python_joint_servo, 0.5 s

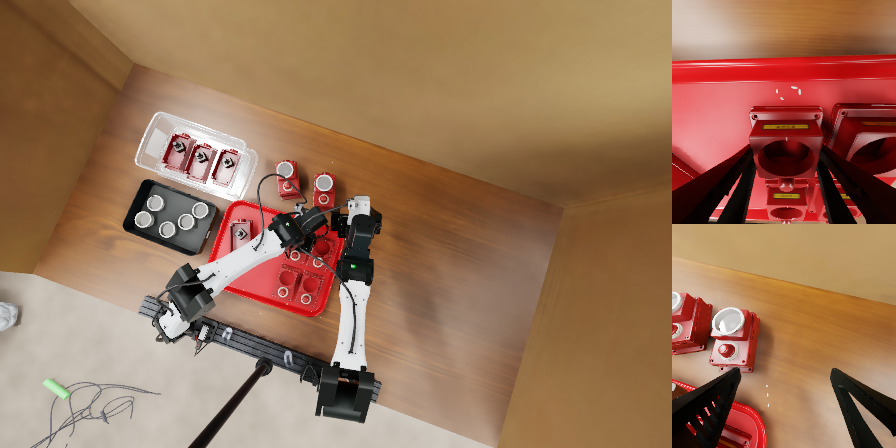R joints 10 110 74 -7 -4 -5, 507 -138 117, 69 22 -69, 30 -95 -1, 92. L joints -33 134 110 -68 1 -35, 364 -1 31, -5 1 -100, 3 -100 -1, 56. Camera 365 -132 944, 10 4 -99, 34 -94 0
right.servo_j([0.177, 1.912, 1.290, -0.130, -0.075, -0.096])
right.gripper.move(0.092)
left.servo_j([-0.573, 2.343, 1.913, -1.182, 0.012, -0.615])
left.gripper.move(0.056)

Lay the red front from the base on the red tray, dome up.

right.servo_j([0.181, 1.909, 1.303, -0.128, -0.063, -0.095])
right.gripper.move(0.093)
left.gripper.move(0.074)
